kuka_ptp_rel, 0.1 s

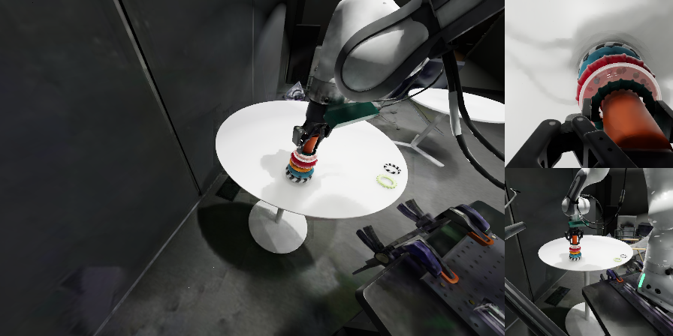R joints 23 22 -5 -120 3 143 19, 556 183 132, 0 -1 -100, 4 100 -1, 63. Camera 276 527 455, 62 -30 -72, -43 -90 2

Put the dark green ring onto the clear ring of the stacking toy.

GRIP(22.6)
